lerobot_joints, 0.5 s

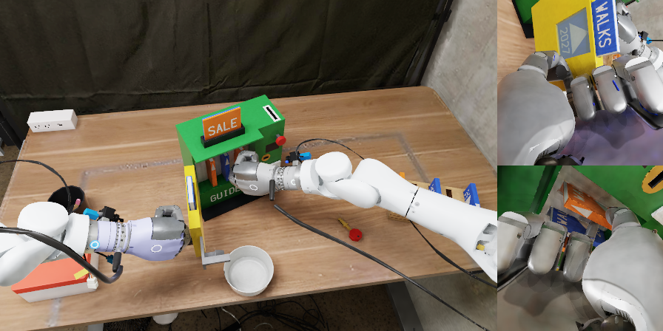R joints -10 -42 -65 -95 -131 17 -17, 648 -4 129, 96 8 -26, 7 -100 -5, 16, tips -60 -147 228, -56 -171 228, -30 -142 132, -9 -145 129, 10 -152 121. L joints -67 74 160 -109 109 12 45, 479 175 163, 83 -28 -48, -31 -95 1, 0, tips -47 170 207, -49 176 211, -24 157 120, -4 160 116, 15 165 107. Camera 35 94 876, 62 -11 -77, -18 -98 0
{"right_j1.pos": -10.5, "right_j2.pos": -41.9, "right_j3.pos": -64.6, "right_j4.pos": -95.2, "right_j5.pos": -130.6, "right_j6.pos": 17.4, "right_j7.pos": -17.0, "right_grip.pos": 17, "right_thumb_x.pos": -59.7, "right_thumb_y.pos": -147.1, "right_thumb_z.pos": 228.3, "right_index_x.pos": -56.1, "right_index_y.pos": -170.6, "right_index_z.pos": 228.2, "right_middle_x.pos": -30.1, "right_middle_y.pos": -141.9, "right_middle_z.pos": 132.1, "right_ring_x.pos": -9.4, "right_ring_y.pos": -144.7, "right_ring_z.pos": 128.6, "right_little_x.pos": 9.5, "right_little_y.pos": -152.0, "right_little_z.pos": 120.9, "left_j1.pos": -66.6, "left_j2.pos": 73.5, "left_j3.pos": 160.1, "left_j4.pos": -108.7, "left_j5.pos": 109.5, "left_j6.pos": 11.7, "left_j7.pos": 45.3, "left_grip.pos": 0, "left_thumb_x.pos": -46.5, "left_thumb_y.pos": 169.7, "left_thumb_z.pos": 207.4, "left_index_x.pos": -48.7, "left_index_y.pos": 176.3, "left_index_z.pos": 211.1, "left_middle_x.pos": -24.5, "left_middle_y.pos": 157.5, "left_middle_z.pos": 119.7, "left_ring_x.pos": -3.6, "left_ring_y.pos": 159.5, "left_ring_z.pos": 115.9, "left_little_x.pos": 15.3, "left_little_y.pos": 165.5, "left_little_z.pos": 107.4}

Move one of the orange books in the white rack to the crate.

{"right_j1.pos": -9.3, "right_j2.pos": -39.7, "right_j3.pos": -64.9, "right_j4.pos": -91.6, "right_j5.pos": -131.3, "right_j6.pos": 16.7, "right_j7.pos": -18.6, "right_grip.pos": 17, "right_thumb_x.pos": -59.6, "right_thumb_y.pos": -147.4, "right_thumb_z.pos": 228.1, "right_index_x.pos": -56.0, "right_index_y.pos": -170.1, "right_index_z.pos": 228.1, "right_middle_x.pos": -30.1, "right_middle_y.pos": -142.0, "right_middle_z.pos": 132.1, "right_ring_x.pos": -9.4, "right_ring_y.pos": -144.7, "right_ring_z.pos": 128.5, "right_little_x.pos": 9.5, "right_little_y.pos": -152.0, "right_little_z.pos": 120.9, "left_j1.pos": -66.6, "left_j2.pos": 73.6, "left_j3.pos": 160.4, "left_j4.pos": -108.5, "left_j5.pos": 109.5, "left_j6.pos": 11.2, "left_j7.pos": 45.3, "left_grip.pos": 0, "left_thumb_x.pos": -46.9, "left_thumb_y.pos": 169.1, "left_thumb_z.pos": 207.9, "left_index_x.pos": -48.6, "left_index_y.pos": 176.1, "left_index_z.pos": 211.0, "left_middle_x.pos": -24.5, "left_middle_y.pos": 157.5, "left_middle_z.pos": 119.7, "left_ring_x.pos": -3.6, "left_ring_y.pos": 159.5, "left_ring_z.pos": 116.0, "left_little_x.pos": 15.3, "left_little_y.pos": 165.5, "left_little_z.pos": 107.4}
